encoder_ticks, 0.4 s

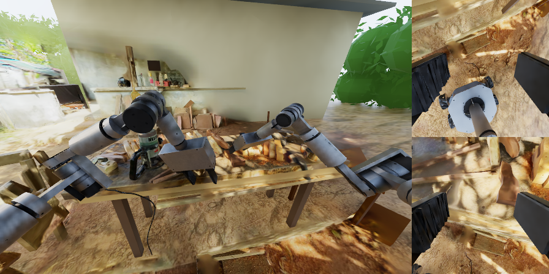R joints 1 49 66 -85 49 88 20, 830 -179 193, 63 28 -72, 40 -91 0, 72. L joints -34 78 -31 -80 -80 96 -78, 597 -3 207, 20 -37 -91, -28 -91 31, 72. Base. Head 0 23. Camera 246 -4 522, 91 -2 -41, -2 -100 0
2058,2606,2795,1082,2603,3049,2276,72,1661,2934,1693,1140,1138,3136,1164,72,0,0,2048,2048,2314

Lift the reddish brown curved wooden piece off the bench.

2058,2606,2795,1082,2603,3049,2276,72,1661,2934,1693,1140,1139,3136,1164,72,21,1,2052,2048,2314
